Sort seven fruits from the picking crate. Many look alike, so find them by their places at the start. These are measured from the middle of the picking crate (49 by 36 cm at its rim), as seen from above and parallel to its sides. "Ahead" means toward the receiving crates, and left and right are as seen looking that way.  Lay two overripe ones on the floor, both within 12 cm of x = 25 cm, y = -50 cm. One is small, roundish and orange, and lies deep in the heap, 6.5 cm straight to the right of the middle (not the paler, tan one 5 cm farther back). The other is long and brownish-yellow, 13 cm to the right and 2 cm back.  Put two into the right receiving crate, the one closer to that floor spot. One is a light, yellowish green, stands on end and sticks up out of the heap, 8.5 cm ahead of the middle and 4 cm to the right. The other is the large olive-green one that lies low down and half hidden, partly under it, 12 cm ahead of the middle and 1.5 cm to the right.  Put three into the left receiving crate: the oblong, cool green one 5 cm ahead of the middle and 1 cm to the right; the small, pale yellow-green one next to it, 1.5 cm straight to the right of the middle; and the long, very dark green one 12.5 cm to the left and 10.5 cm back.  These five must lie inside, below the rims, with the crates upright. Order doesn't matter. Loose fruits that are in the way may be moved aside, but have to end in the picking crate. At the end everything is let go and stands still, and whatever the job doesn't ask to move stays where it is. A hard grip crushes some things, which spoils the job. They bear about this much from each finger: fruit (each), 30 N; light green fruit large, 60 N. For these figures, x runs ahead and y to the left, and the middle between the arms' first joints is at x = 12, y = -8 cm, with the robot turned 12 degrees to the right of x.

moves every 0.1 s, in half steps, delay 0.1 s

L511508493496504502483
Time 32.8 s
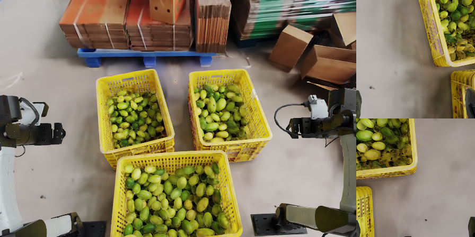C557 R612667347498589545600501503098 L390663339496587550600502505098

L521516486494510501483
L551540466484524505474
L577556448477536508482
L600572428471552512474
L607584417465562515482
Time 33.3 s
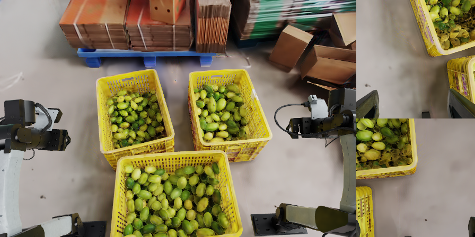C557 R612667347498589545600501503098 L399670335501591542599503490061

L604588412464568517491
L600588414466572517500
L593584418472572518500
L591580419477574516500
L591580423481576514500
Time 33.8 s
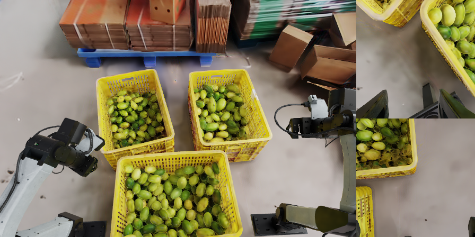C557 R612667347498589545600501503098 L423689319508598518582504443048

L594580428485576513500
L598586428489574509500
L602592428489572507500
L600600428490560503500
L602602428488550499500
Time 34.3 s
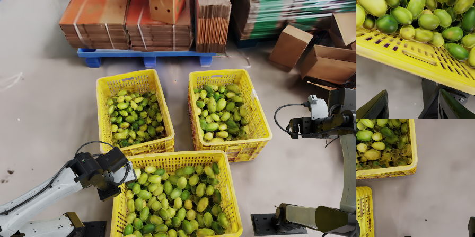C557 R612667347498589545600501503098 L443707302504600503540501408048

L597610426482528494500
L595614424477510492500
L587620423471492489500
L583620425467480489500
L568608436467472487500
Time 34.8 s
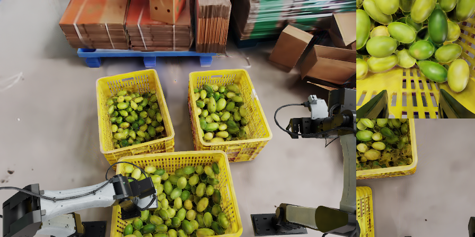C557 R612667347498589545600501503098 L459732287501599490522490403048

L559594445469466487500
L545564462475470488500
L537544471481476490500
L524520482487484493500
L511508485490490497500
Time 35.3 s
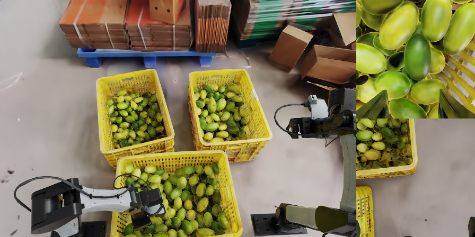C557 R612667347498589545600501503098 L467749280510597477536475410048

L501504486492494501500
L495502486492498503500
L493504485492498505500
L491504485492498505500
L491504487494500505500
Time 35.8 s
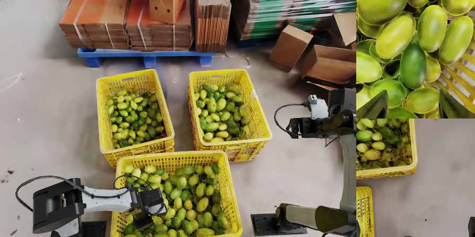C557 R612667347498589545600501503098 L468749280512596476537473411048

L491500489
L493500493
L492500497
L494500499
hold
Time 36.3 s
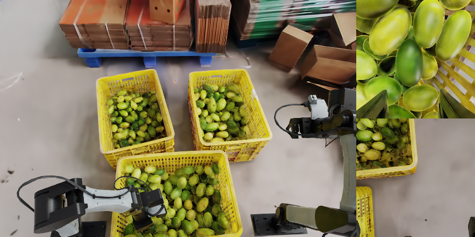C557 R612667347498589545600501503098 L468749278510596473538471412048

hold
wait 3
L504508502
L506514501
L510532499502502496500
L518544500505504492500
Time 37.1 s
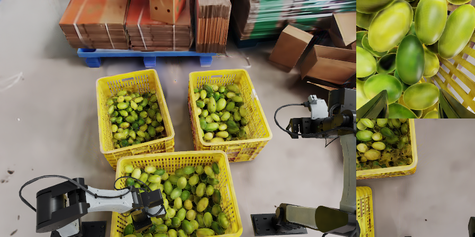C557 R612667347498589545600501503098 L467750278508596473538472412048

L520554496505504492500
L525554494505502492500
L526546496505500490500
L524538498505500490500
L518526500505500492500
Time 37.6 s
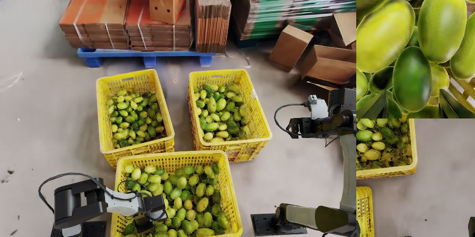C557 R612667347498589545600501503098 L468760276508596473536472411048

L514518499504498494500
L510510501
L508506503
L506504503502500496495
L506504503502500498495
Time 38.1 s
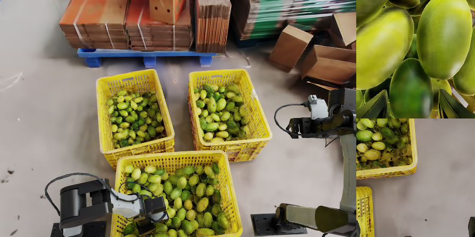C557 R612667347498589545600501503098 L469763275510596473536471411047

L504504502502500498494
L504504502502500498494
L504502502502500498494
L502502502502500498494
L500490502502500498494
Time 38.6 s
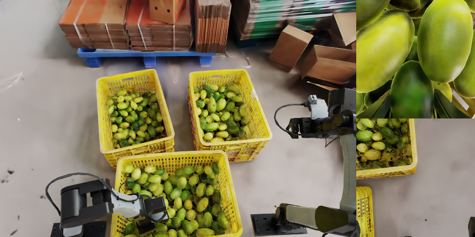C557 R612667347498589545600501503098 L470763276510596473536472411037

L496480504502500500494
R492506497496494500495 L492456505502500500494
R482512496494488497495 L487434507502500500495
R459528490486472495494 L483408513494502505507
R437544483477458490494 L475394516485504515500
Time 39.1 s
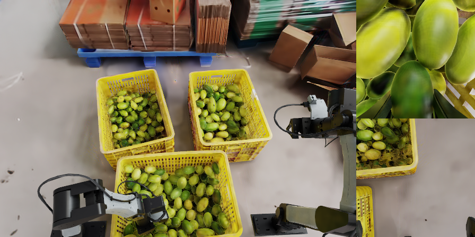C557 R611668347497590544600501505093 L469758276510596474536472411035

R420558477469442485494 L474382550480500520500
R414566471465434483494 L465372575480496522500
R413570464465428481494 L453372598488494519500
R415570463466426479494 L445376606495492516500
R417568461468424479494 L442382612503494508500
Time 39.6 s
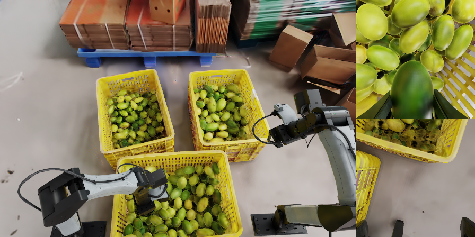C557 R591680344490597524588498548082 L468736295506595469546470417035

R417566463470424479494 L444388620512494505500
R419566461472424478494 L447392626520494502500
R417566463476422478494 L451396632526494500500
R417566465480420478494 L452404636530494499500
R417568467482420478500 L452414642532492501500
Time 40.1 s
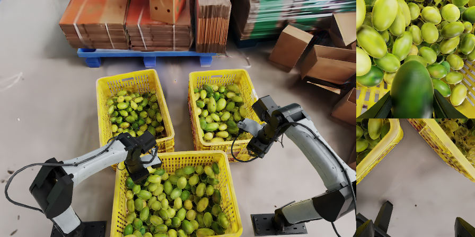C557 R574692339494600505557499582072 L463720320511598481554479419035

R412568468486420479500 L453434649530490505500
R412570470490420479500 L455454655528488506500
R408572470494418479500 L457480657525486510500
R408574470496418482500 L456494659525482510500
R402578472500418482500 L461526653517478511500
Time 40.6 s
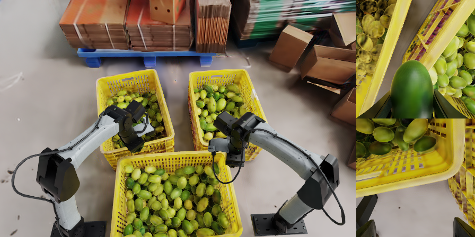C557 R553706332506600498508502600070 L457710351511599502564494423035

R400580473503418484500 L465552648513474511500
R392582475507416487500 L473590626505468508500
R383582478509416489500 L479614605499462508500
R377584484511420493500 L487628585496458506500
R373588487512424497500 L491632580498454504500
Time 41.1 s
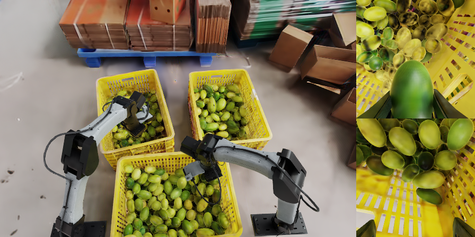C557 R531724325514599505456502590070 L452730374504600503576499436035

R378592490510430501500 L492632568500454504500
R384594492506436503500 L491630561502454504500
R408588498502448502500 L490610551504458502500
R430580500498456500500 L490592543504462502500
R462560501494468497500 L489556535506472501500
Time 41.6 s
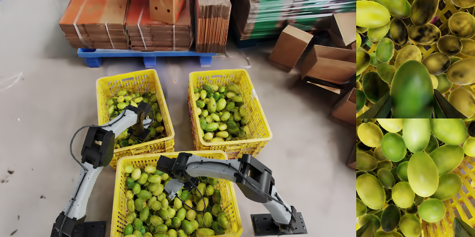C557 R509744323509599513425498566070 L453760381500600496590499456035

R480542500494476496500 L491530533508478501500
R492522495494484496500 L491506529508486501500
R499510494494488496500 L490494527508490501500
R501504494494492496500 L488492523506492501500
R503506492495494494500 L486492519504494502500
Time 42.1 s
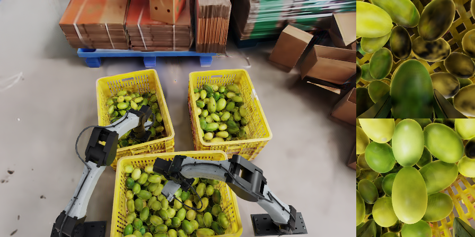C557 R505750324508599514418498557070 L453767383500600497593499464035

R505506492495496494500 L486492519504496502500
R509508491495496494500 L487492517504496502500
R513508489495498492500 L485494511
R513504491495498494500 L488498503
R509502493496500496500 L494498501
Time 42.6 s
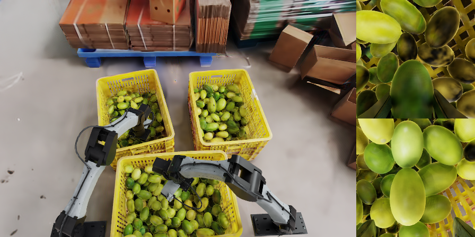C557 R505751324508599513417499556070 L452767386500600499594500466035

R504500494
hold
L500502496
L500502496
hold
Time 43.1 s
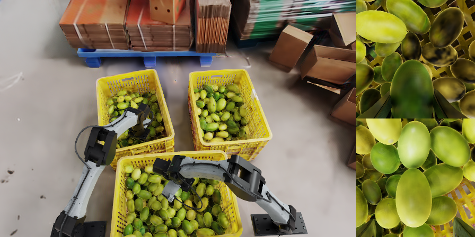C557 R506751323510599512417502556070 L451766386499600499594501467035

hold
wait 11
R504508504500498498500 L508506505
R505518506498496496500 L513512507
R509538511496496496500 L519526516502502500500
R513560515495494494500 L520534522
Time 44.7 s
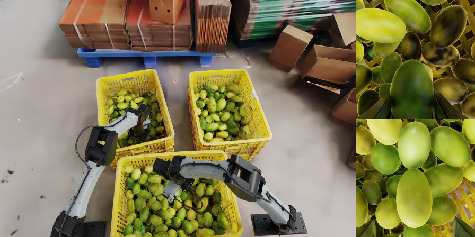C557 R506751323510599512417502556070 L451768386499600498594501467035

R515572515495494494500 L519532518
R515572515497496494500 L513526511
R513554515 L510514505502502502500
R505538514 L507504507
R503524512500498500495 L507504507
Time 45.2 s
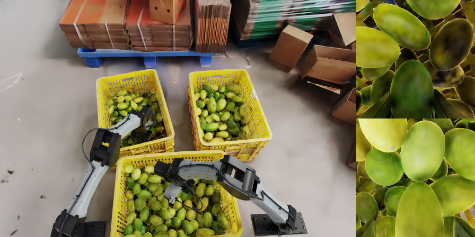C557 R508761324513599510416505554070 L453774388499600498594501466035

R505520512500498500495 L507504507
R507518511498498498494 L507504507502502500514
R509516509498498498494 L507504507
R509516511498498498494 L507504507
R509516511498500498494 L506500503502502500496
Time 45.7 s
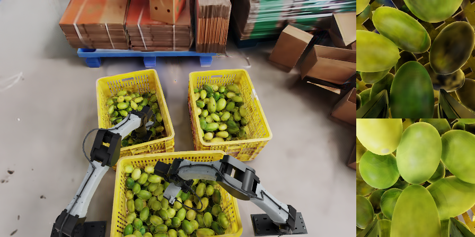C557 R507762324511599511416504554060 L453775388498600499594501466048

R509514509498500498494 L504496502502500500504
R508510503498500498494 L502494502
R502492498498498498494 L500482502
R496478496500498500494 L500468502
R495454494500500500494 L500436502
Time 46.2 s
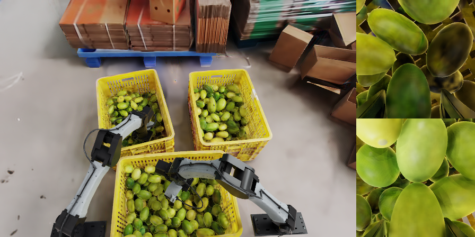C557 R508764325512599510416505553050 L454776388498600499594502465051

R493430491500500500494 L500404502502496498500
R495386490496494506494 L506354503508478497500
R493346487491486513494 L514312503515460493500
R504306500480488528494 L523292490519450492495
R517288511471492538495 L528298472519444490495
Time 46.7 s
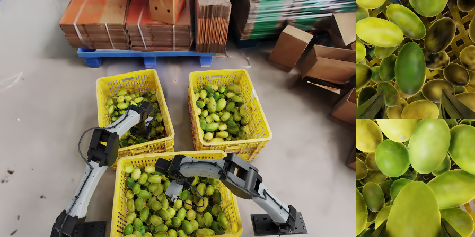C557 R509754324512599506414507550043 L454759388499600501597502474050

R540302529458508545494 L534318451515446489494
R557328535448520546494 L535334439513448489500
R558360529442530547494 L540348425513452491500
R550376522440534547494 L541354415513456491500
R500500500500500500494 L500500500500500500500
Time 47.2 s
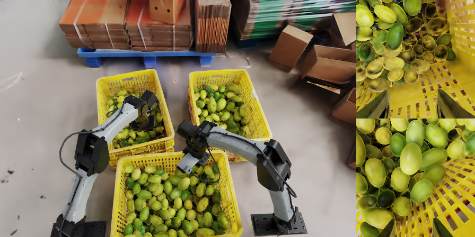C557 R519724335484597481421499562032 L464726379503599512600497501044

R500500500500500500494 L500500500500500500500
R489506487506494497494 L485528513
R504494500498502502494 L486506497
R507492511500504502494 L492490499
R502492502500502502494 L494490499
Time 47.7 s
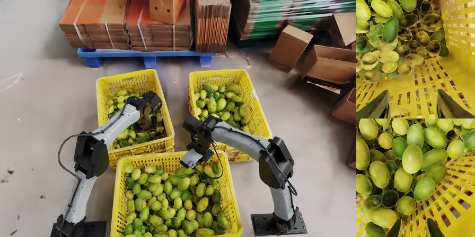C557 R520724336482596478423500564021 L466725377503599513600497503044

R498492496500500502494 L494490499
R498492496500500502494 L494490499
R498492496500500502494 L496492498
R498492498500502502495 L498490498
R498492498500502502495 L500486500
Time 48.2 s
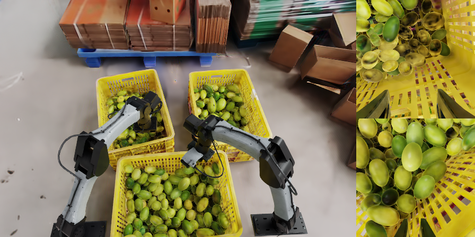C557 R521724337482596478423500564011 L465726376502599512600497503044

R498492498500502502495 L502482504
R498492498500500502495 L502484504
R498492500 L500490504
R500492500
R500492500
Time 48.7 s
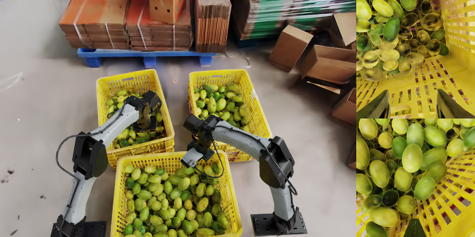C557 R521724336481596478423500564000 L465723376503599513600497503044

R500492500502500500507
R498492500504498500522
R498492498508494501522
R498492496512488499536
R497494492518482498524
R495498490527474494535
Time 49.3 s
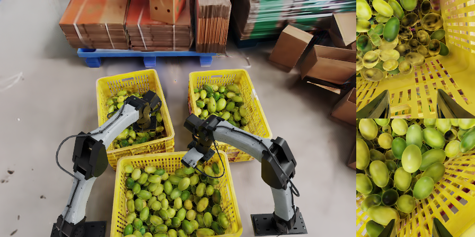C557 R520722336480596479422498563038 L465723376503599513600497503044

R495500490533468495523
R491502489539460491512
R491506489543454492500
R485518487543458488500
R483530487541466485500
